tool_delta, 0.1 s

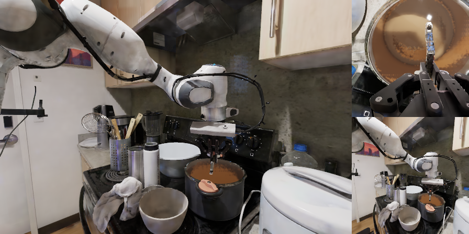R 148 234 586, 8 98 20, -92 0 38, 13. Camera 409, 0 12 99, 100 0 0

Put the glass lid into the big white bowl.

R497500486500500500487
